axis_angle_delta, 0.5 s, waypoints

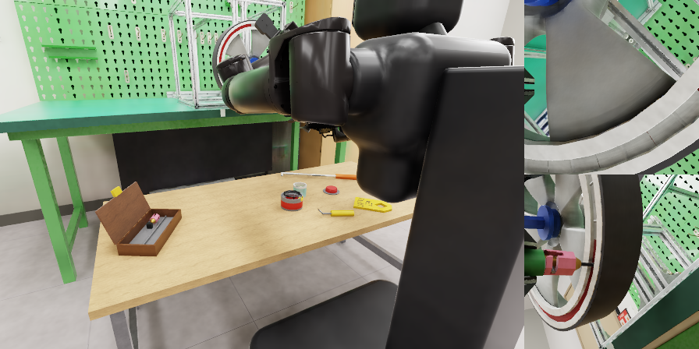R 628 -54 50, 69 58 43, -6 64 -77, 22. L 704 -69 214, 98 -19 -4, -11 -69 71, 3. Camera -348 493 120, 85 -42 -33, -44 -90 0

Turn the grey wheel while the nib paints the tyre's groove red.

right position: 0.0 0.0 0.0; gripper: 0.9
left position: 0.1 -0.6 -2.1; rotation: 0.01 0.76 -0.65 2.0; gripper: 0.2
